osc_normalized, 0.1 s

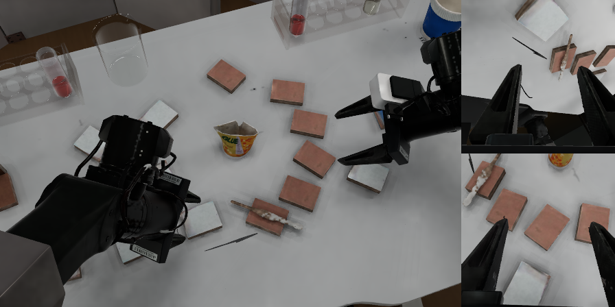R 351 -201 92, 28 78 -56, 94 -34 0, 70. L 305 61 96, 11 -44 -89, 73 -58 37, 50. Camera 78 73 741, 42 -14 -90, -32 -95 0

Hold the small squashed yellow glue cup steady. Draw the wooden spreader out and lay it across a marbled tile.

done
